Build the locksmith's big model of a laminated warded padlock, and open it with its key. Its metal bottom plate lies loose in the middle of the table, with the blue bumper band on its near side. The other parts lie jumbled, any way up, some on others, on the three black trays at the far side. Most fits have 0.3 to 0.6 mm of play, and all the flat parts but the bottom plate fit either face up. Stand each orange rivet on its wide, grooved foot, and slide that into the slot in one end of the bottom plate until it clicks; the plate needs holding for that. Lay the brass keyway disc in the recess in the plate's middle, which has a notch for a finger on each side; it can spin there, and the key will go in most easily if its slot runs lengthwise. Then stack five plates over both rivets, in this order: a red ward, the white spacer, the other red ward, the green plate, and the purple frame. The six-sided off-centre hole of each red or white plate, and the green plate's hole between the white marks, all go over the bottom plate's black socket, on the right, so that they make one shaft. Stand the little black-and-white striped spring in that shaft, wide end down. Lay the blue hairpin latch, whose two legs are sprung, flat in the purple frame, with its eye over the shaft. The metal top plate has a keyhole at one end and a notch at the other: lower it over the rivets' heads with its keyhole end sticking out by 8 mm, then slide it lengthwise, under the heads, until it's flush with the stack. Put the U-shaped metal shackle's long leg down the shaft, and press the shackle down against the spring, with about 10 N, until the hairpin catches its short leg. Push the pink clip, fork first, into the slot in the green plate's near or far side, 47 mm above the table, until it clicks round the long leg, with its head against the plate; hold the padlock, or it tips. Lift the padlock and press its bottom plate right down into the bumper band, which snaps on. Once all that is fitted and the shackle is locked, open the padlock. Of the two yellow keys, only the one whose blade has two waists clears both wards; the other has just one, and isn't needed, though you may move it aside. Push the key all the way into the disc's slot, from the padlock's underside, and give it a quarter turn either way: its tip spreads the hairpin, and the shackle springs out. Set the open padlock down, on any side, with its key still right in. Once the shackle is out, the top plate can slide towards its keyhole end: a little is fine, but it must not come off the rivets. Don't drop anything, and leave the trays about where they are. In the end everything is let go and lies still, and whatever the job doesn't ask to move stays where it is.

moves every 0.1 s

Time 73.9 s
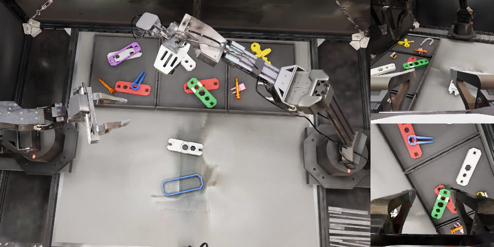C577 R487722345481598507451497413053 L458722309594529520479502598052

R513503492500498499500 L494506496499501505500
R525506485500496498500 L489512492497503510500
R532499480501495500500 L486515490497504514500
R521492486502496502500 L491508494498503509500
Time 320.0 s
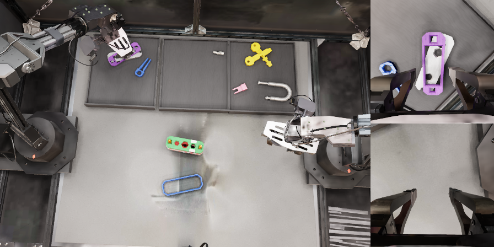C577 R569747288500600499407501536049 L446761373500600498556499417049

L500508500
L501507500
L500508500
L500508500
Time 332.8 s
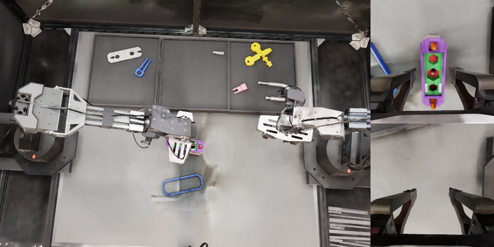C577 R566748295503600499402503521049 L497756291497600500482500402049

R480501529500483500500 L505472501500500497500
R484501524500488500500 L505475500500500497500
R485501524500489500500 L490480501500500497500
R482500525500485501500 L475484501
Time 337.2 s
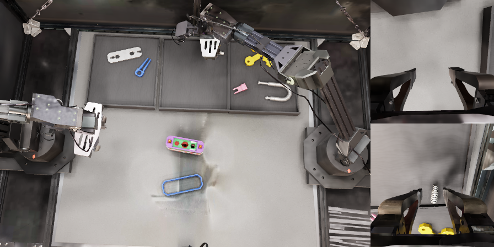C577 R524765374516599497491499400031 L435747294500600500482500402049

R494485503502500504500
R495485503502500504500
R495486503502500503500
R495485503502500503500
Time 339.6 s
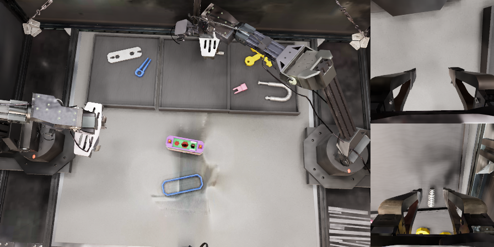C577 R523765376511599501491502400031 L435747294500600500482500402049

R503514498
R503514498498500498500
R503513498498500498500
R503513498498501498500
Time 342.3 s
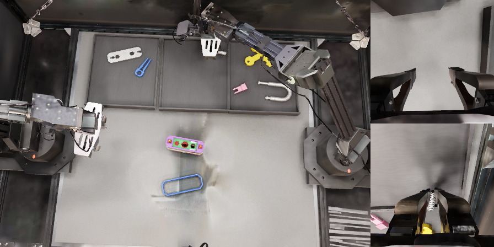C577 R525763375515599496490498401006 L435747294500600500482500402049

R493423501501496508495
R493425502499493514495
R495432503498490518495
R495439497497488520496
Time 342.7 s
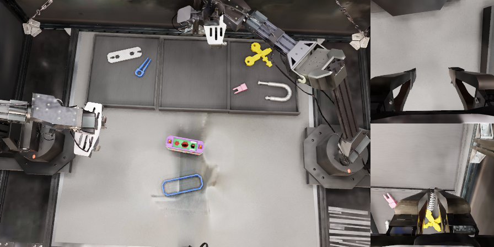C577 R523743374502600493501493400005 L435747294500600500482500402049

R496443490497487520496
R494458475495485517496
R492469465493483515496
R492480460492483513496
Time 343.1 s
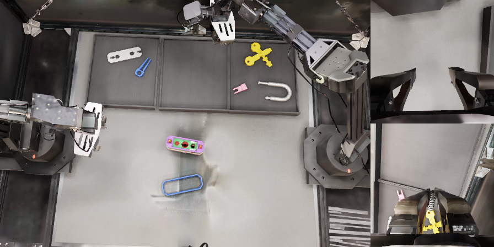C577 R522733366485598484520487403005 L435747294500600500482500402049

R490484457491483513496
R489486454491482513496
R490488454491483513496
R493488468495489509496
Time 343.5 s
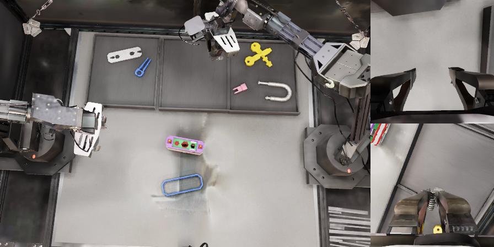C577 R518732352477593470541481411005 L435747294500600500482500402049

R492489469495489510496
R492490464493487512496
R493489470494490510496
R492489468494490510496
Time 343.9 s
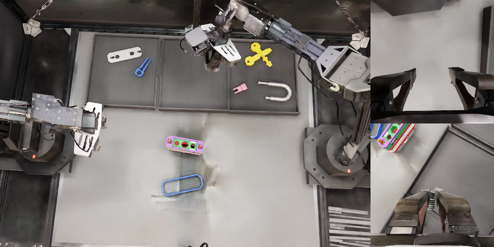C577 R516732342473587459554479418005 L435747294500600500482500402049

R492490462493488512496
R494489469495490511496
R493489466494490511496
R492490462493489513496
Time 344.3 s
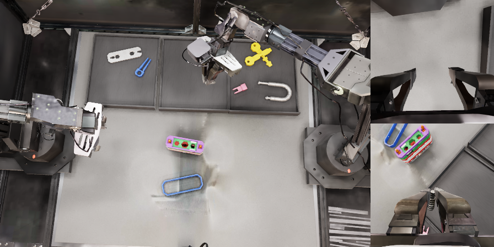C577 R514731331468580449566480427005 L435747294500600500482500402049

R493490468495491511496
R493491465494491511496
R493490461493490513496
R494490466493492512496
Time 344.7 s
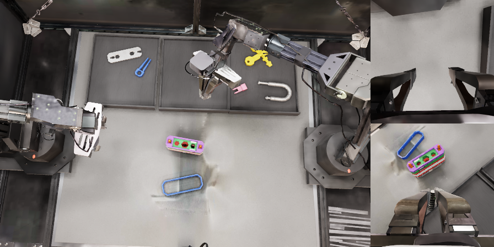C577 R511731320465572440576484437005 L435747294500600500482500402049

R493492463493492512496
R493491461493491513496
R493492464494492512496
R493491462493492512496
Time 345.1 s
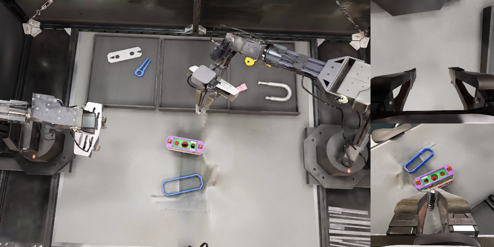C577 R508731308462562431583490445005 L435747294500600500482500402049

R493491460492492513496
R494491463493493512496
R494497460492494511496
R494503460491494511496
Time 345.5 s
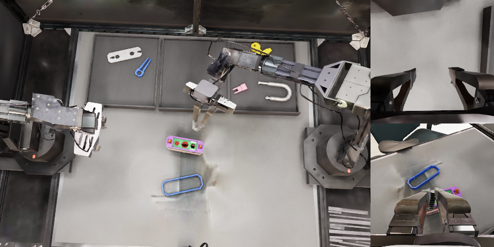C577 R505730296460550423588498453005 L435747294500600500482500402049

R494506461491494510496
R496505474494497506496
R498512487496499502496
R500517495
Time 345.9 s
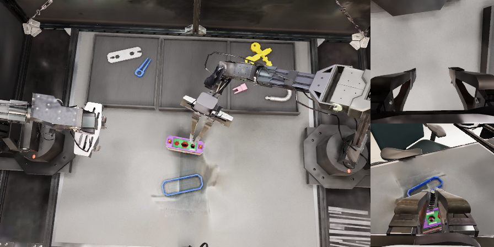C577 R504734288460543419590502457005 L435747294500600500482500402049

R500519497
R500517498
R500513498
R500510499
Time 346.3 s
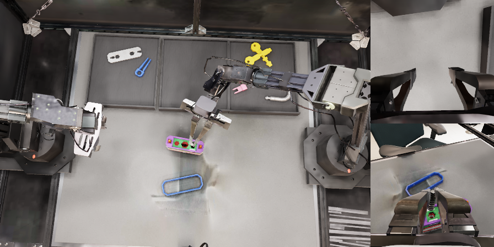C577 R503739288460543419590502457005 L435747294500600500482500402049

R501509499
R501509499
R501509498
R501509498
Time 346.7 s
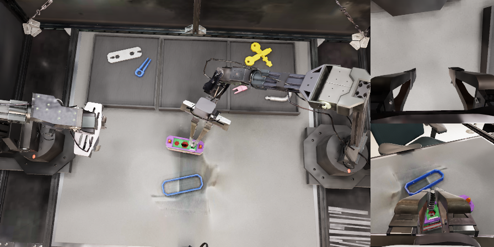C577 R503743288460543419590502457005 L435747294500600500482500402049

R501506498
R501503498
hold
hold
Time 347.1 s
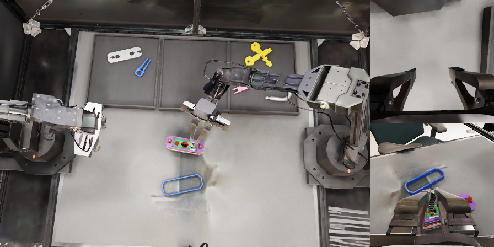C577 R504744288460542419590502457005 L435747294500600500482500402049

hold
hold
hold
R499502500
R499504500499500500496
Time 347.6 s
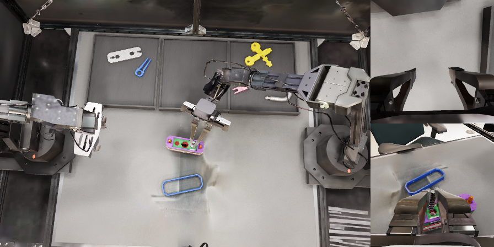C577 R504744287460542418590502457005 L435747294500600500482500402049

R499506499
R499507500
R499506500
R499507500
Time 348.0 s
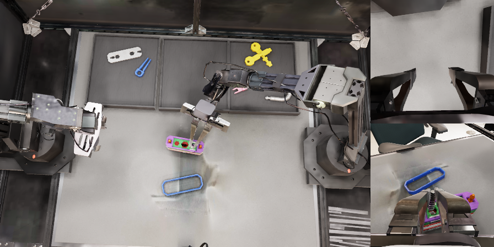C577 R503746287460541418590501457005 L435747294500600500482500402049

R499505500
R499506500
R500506500
R499505499
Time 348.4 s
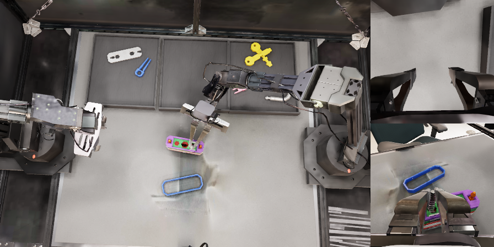C577 R503748287460541418590502457005 L435747294500600500482500402049

R499503498
R498502497
R499503497
R500502495498500501496
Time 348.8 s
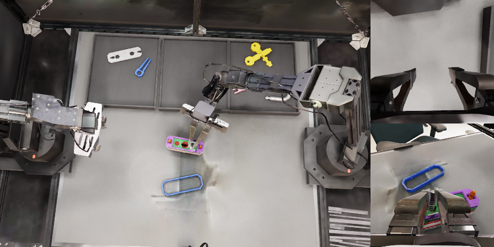C577 R503749287459541418590502456005 L435747294500600500482500402049

R500502495496500502496
R500501498491500504496
R501501501487499505496
R502501505485500505496
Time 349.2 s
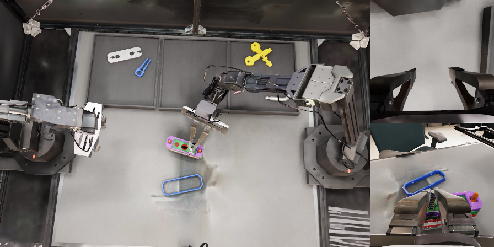C577 R503750286458529414590502457005 L435747294500600500482500402049

R502501508485500506496
R501501508485501507496
R501501508485501507496
R500501507490500504496
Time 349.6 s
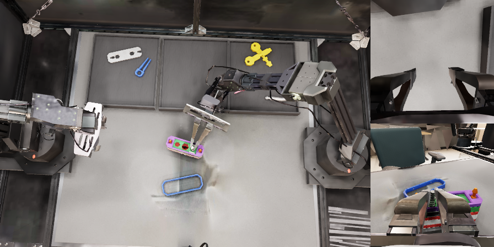C577 R504751288456510411590501456005 L435747294500600500482500402049

R500502505496500502496
R499501503
R499499503
R499500503
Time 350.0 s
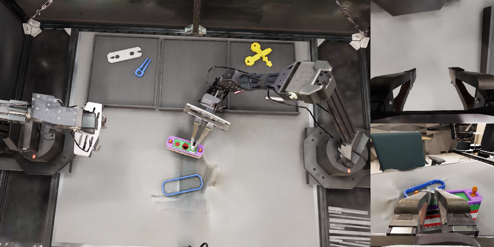C577 R504752288456507410590501456005 L435747294500600500482500402049

R499499503
R499499502
R499499502
hold
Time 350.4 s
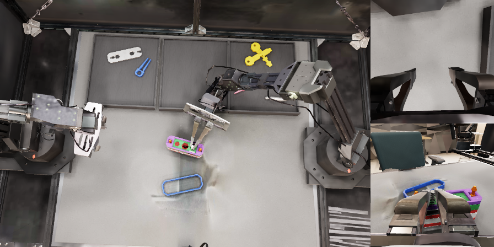C577 R504751289456507410590501456005 L435747294500600500482500402049

hold
R500500500500500500516
R500500501500500500516
R500499500500500500512
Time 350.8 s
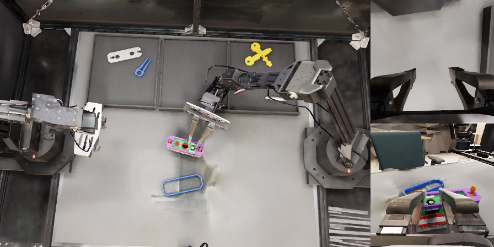C577 R504751289456508411590502456019 L435747294500600500482500402049

hold
hold
hold
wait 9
R501495503 L503503509500508500500
